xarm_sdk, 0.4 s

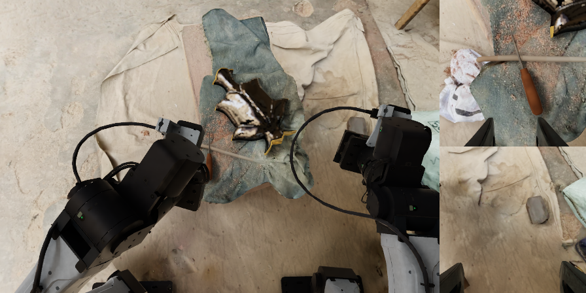R 281 -285 287, 70 -19 -69, -29 -96 -3, 70. L 215 65 341, 55 -25 -80, -32 -94 8, 32. Camera 21 8 903, 39 0 -92, -3 -100 -1
right.set_servo_cartesian([280.9, -284.5, 287.4, -177.3, -46.6, -19.0])
right.set_gripper_position(608)
left.set_servo_cartesian([215.0, 65.3, 341.0, 174.5, -36.9, -15.6])
left.set_gripper_position(279)

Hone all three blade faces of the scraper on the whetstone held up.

right.set_servo_cartesian([342.5, -323.2, 200.3, -175.1, -50.8, -10.8])
right.set_gripper_position(714)
left.set_servo_cartesian([197.4, 40.8, 338.3, 180.1, -48.3, -2.0])
left.set_gripper_position(274)
